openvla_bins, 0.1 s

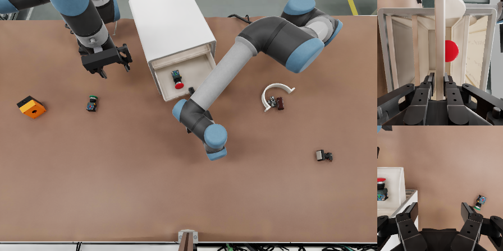R -245 -182 682, 2 33 94, -94 32 -10, 68. L 15 -143 881, -34 -89 31, -5 -31 -95, 14. Camera 938, -2 -34 -94

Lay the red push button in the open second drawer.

128 128 128 128 128 128 203 126 123 129 128 128 128 0
